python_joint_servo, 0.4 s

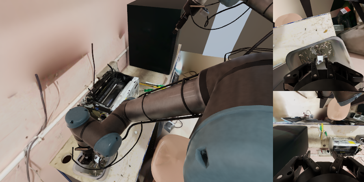R joints 45 -128 111 -94 -71 -42, 365 -356 426, 46 0 -89, -1 100 0, 87. L joints 77 -69 113 -134 -90 1, 547 311 39, -1 0 -100, 24 97 0, 36. Camera 267 509 711, 27 -69 -67, -93 -36 0
right.servo_j([0.794, -2.228, 1.942, -1.636, -1.238, -0.729])
right.gripper.move(0.087)
left.servo_j([1.341, -1.211, 1.976, -2.332, -1.577, 0.014])
left.gripper.move(0.036)

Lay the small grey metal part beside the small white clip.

left.servo_j([1.339, -1.202, 1.978, -2.344, -1.577, 0.017])
